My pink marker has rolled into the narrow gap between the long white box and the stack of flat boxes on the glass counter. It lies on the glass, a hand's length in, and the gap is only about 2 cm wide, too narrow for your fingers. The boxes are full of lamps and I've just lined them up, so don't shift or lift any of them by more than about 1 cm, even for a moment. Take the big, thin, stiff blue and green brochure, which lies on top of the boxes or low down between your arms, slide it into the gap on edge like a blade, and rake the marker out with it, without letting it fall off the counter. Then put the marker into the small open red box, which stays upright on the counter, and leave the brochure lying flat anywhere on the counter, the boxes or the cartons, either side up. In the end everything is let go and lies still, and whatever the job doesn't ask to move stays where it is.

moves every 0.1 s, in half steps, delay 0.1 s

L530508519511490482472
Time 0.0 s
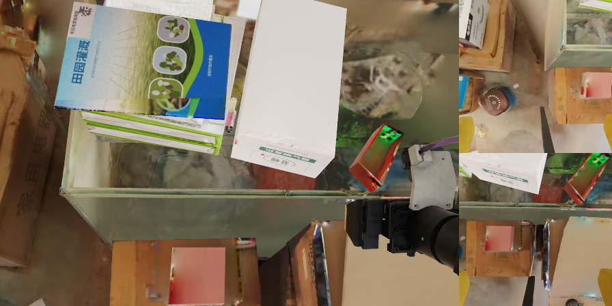C567 R573639291497588547600500506093 L421638280496588548600501507093

L562518537522480463472
L589522553533472449486
L601506563544466439500
L601488571553462435500
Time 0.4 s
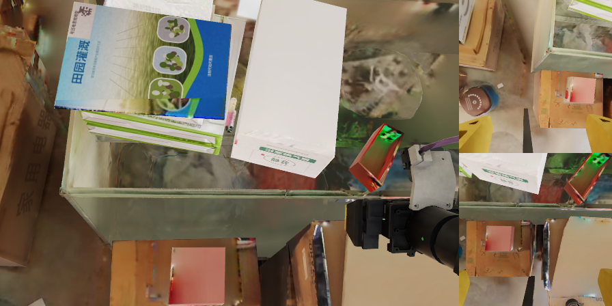C567 R573639291497588547600500506093 L429646284504587550598487515066

L600482577555460433500
L600480581556458431500
L599476583556458429500
L593470584558456428500
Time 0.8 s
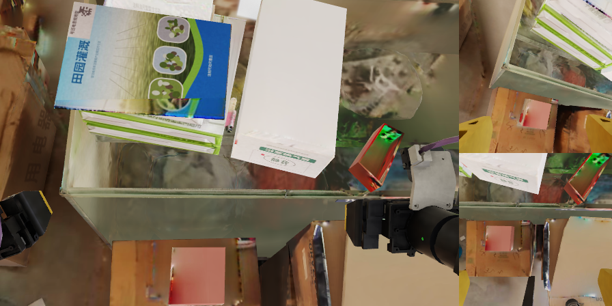C567 R573639291497588547600500506093 L446652292517574566587457526066

L585462586558452428500
L583456586560450428500
L579450587562450428500
L578454589561450426500
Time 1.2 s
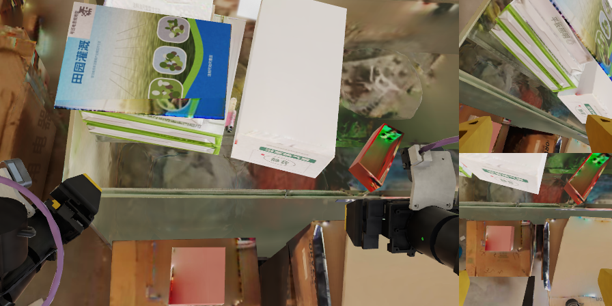C567 R573639291497588547600500506093 L463658301523555581565430529066

L575460588560450426500
L565462588559450424500
L555460589561450422500
L526464595561452424500
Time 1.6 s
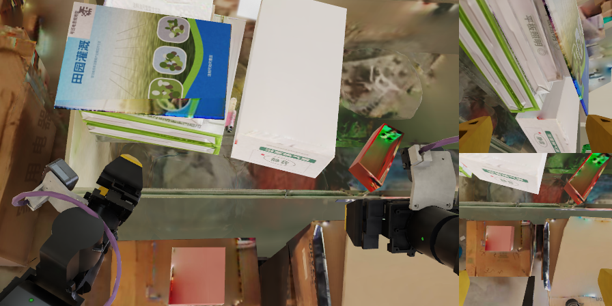C567 R573639291497588547600500506093 L479664314517530594534409523066

L505470595558454426500
L490456565548466442500
L490432536541478458500
L491408518535488469500
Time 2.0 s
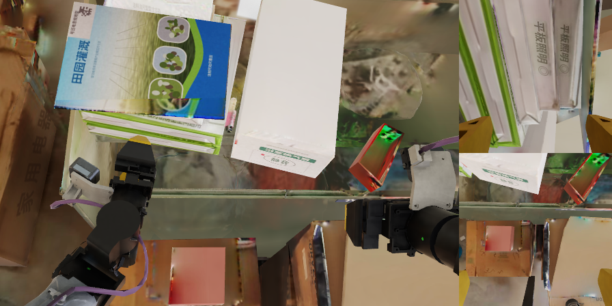C567 R573639291497588547600500506093 L480671325505515599510402514066

L496418513528492476500
L498440509519494484500
L497450507516496487500
L497454507514496489500
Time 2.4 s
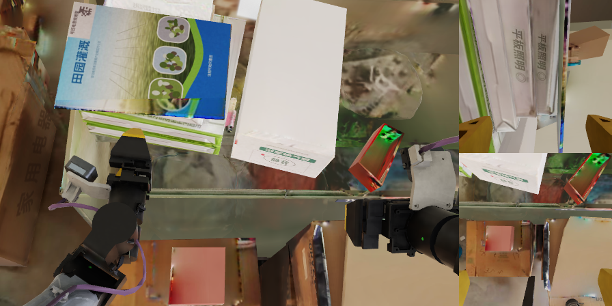C567 R573639291497588547600500506093 L480666326504508600505400508066

L499456506514496489500
L499456506513496492500
L499458506513496492500
L499458506513498492500
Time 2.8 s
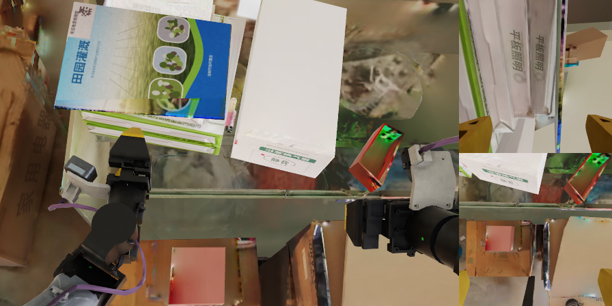C567 R573639291497588547600500506093 L480666326503508600504400507066

L499458506513498492500
L501458506513498492500
L501458506513498492500
L501460506513498492500
L501460506513498492500
L501460506513498492500
L501460506511498492500
L501460506511498492500
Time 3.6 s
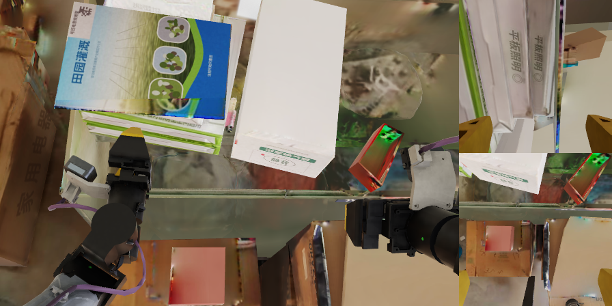C567 R573639291497588547600500506093 L480665326503507600504400507066

L501464506511498492500
L499468504509498492500
L499468504509498494500
L499470504509498494500
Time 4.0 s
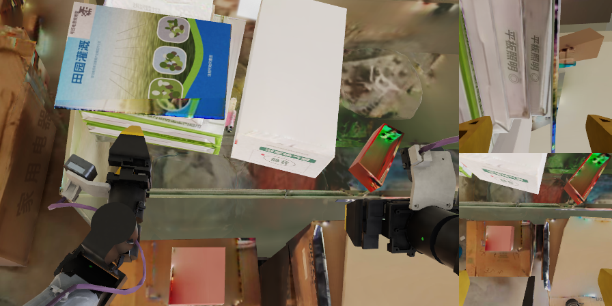C567 R573639291497588547600500506093 L480664326503506600503400506066

L499470504509498494500
L499470504509498494500
L499470504509498494500
L501472504507498495500
L501474504507498495500
L498478502505498495500
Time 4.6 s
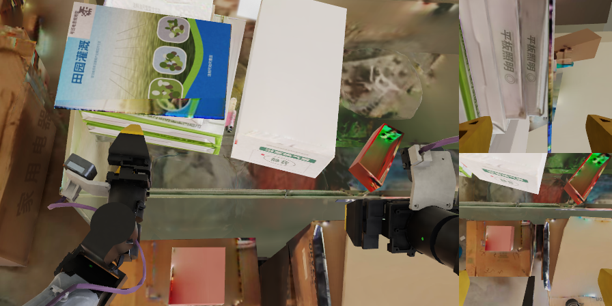C567 R573639291497588547600500506093 L480663326503505600502400505066

L498480502506498497500
L498480502506498497500
L502474530506498497510
L506470554506500497510
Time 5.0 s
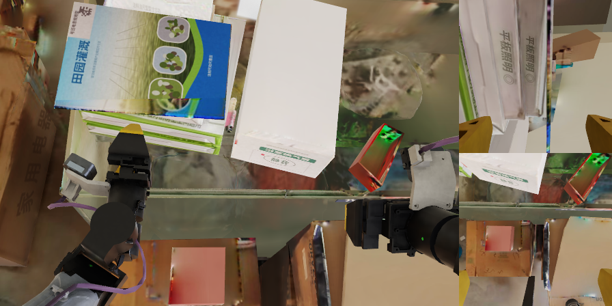C567 R573639291497588547600500506093 L480662327503504600502400504070

L508476551504500497505
L504504552
L504524546491502504500
L507528548491504506500
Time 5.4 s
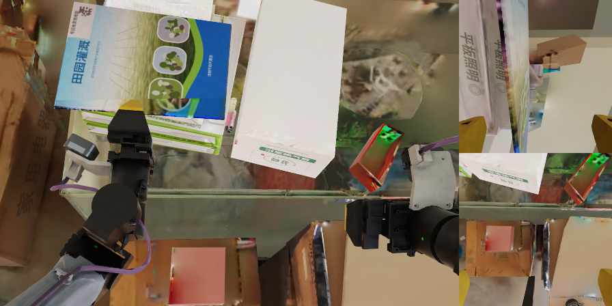C567 R573639291497588547600500506093 L480656335500498600498400498075

L507524535491506504500
L508524531492506503500
L509522529492506503500
L509524529492506503500
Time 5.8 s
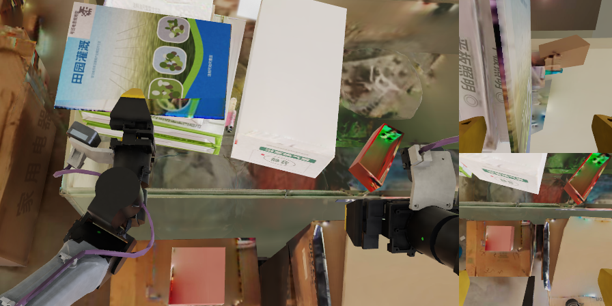C567 R573639291497588547600500506093 L480656339500499600499400499075

L507524527492506503500
L505524528492504503500
L505524528492504503500
L507524525492504503500
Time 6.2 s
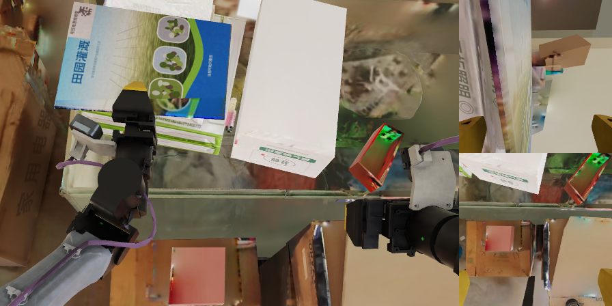C567 R573639291497588547600500506093 L481657342500499600499400499075

L506524519492506503500
L505524513492506503500
L504522511492506503500
L506522509492504503500
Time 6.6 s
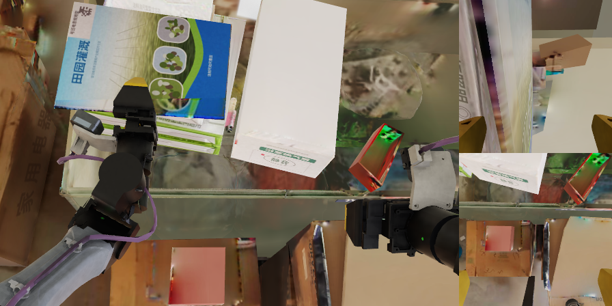C567 R573639291497588547600500506093 L481657344500499600499400499075

L506522509492504503500
L506522509492504503500
L506520509492504503500
L506520509492504503500
L506520509494504503500
L506520509494504503500
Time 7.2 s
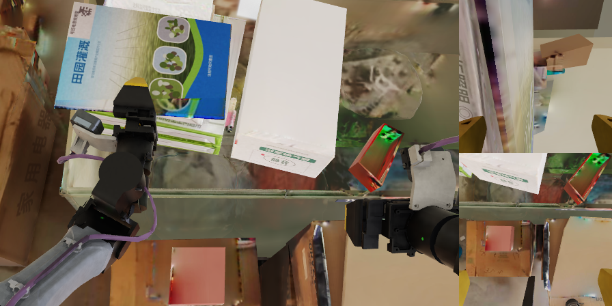C567 R573639291497588547600500506093 L481657344501500600499400500075

L506520509494504503500
L506518509494504503500
L506518509494504503500
L506518509494504503500
L506518509494504503500
L506518509494504503500
L505518507494504503500
L501514504
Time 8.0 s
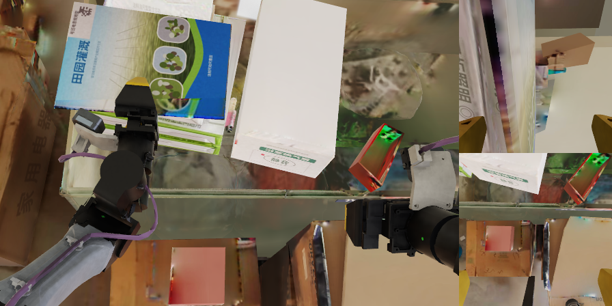C567 R573639291497588547600500506093 L481659345502501600500400501075

L500508502
hold
hold
hold
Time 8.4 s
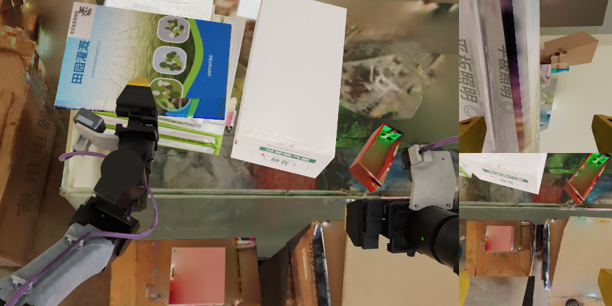C567 R573639291497588547600500506093 L481659345502502600500400502075

L500502500498500500460
L500502500500500500460
L500500500500500500460
L500500500500500500464
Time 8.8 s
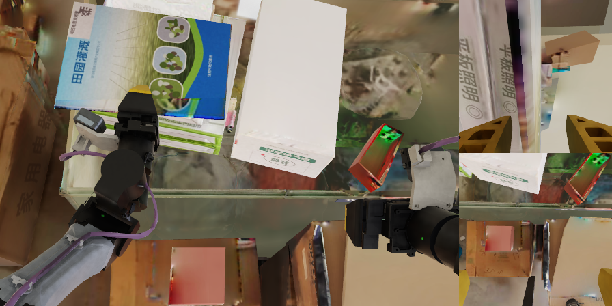C567 R573639291497588547600500506093 L481660345502502600500400502026

L500500500500500500474
hold
hold
hold
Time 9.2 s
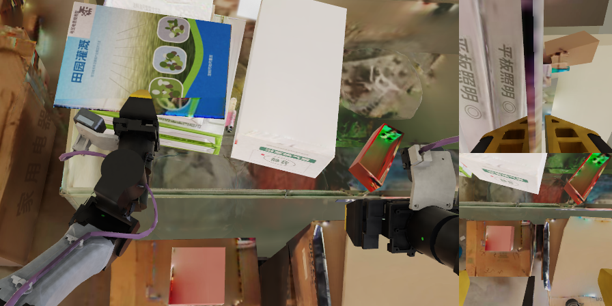C567 R573639291497588547600500506093 L481660345502502600500400502004

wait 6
L508464497501502504497
L515428493500504510497
L526392487501506516497
L534364477502508522497
L552348464508512531497
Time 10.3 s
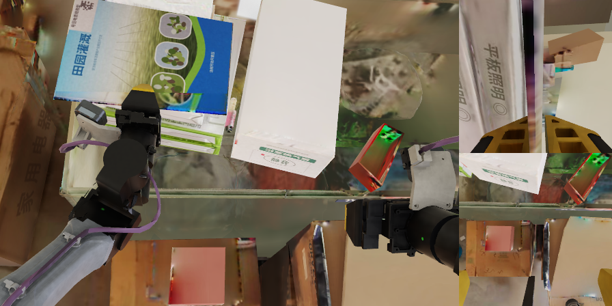C567 R573639291497588547600500506093 L483655346503507600507401507004

L575338454511516539497
L593348442513520548497
L596364437514522556497
L590378437513520561497
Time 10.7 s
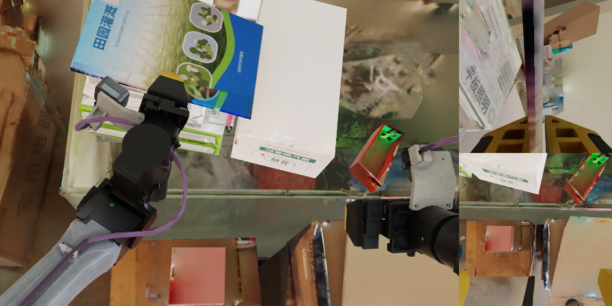C567 R573639291497588547600500506093 L498639342514509599530405504004

L580384438514520563497
L571386442516518564497
L561390446516518564497
L552408452516518564497
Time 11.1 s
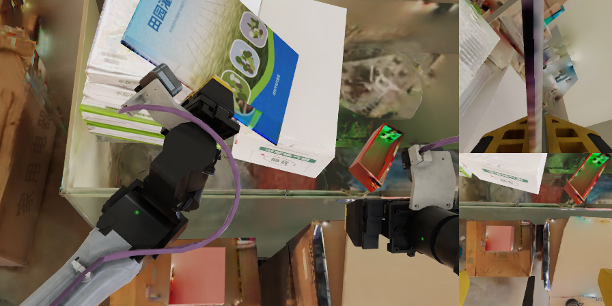C567 R573639291497588547600500506093 L513629335524513596559419496004

L545426457514518565497
L540452464512518565497
L539468470508520568497
L542482474506522568497
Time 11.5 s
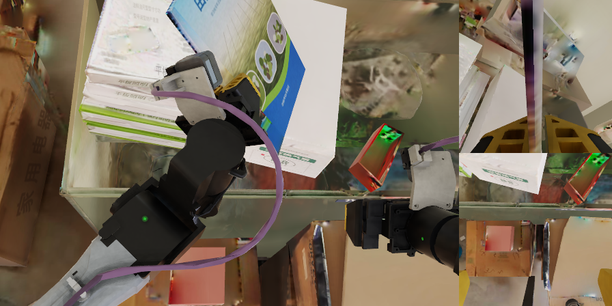C567 R573639291497588547600500506093 L519621331528516595578439487004

L544488474507524570497
L544486472506524568497
L543482470508526568497
L541480470508526566497
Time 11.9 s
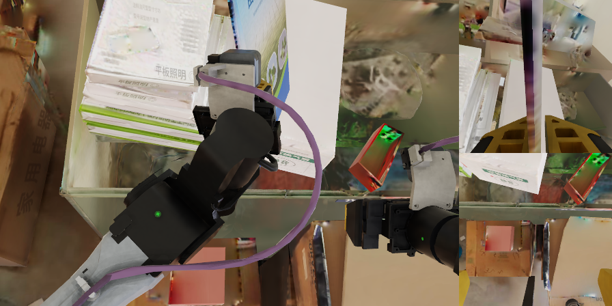C567 R573639291497588547600500506093 L525621328532528591593472476004

L539480470508526566497
L528484475507518548497
L516490479505512529497
L507492482505506513497
